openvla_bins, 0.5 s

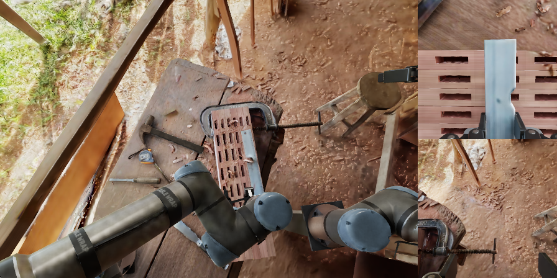R 467 -157 546, -6 -19 98, 99 -9 5, 88. L 131 239 736, 0 30 95, -12 -95 30, 32. Camera 897, 0 -31 -95

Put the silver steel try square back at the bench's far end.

128 128 128 128 128 128 255 130 98 135 128 134 149 0
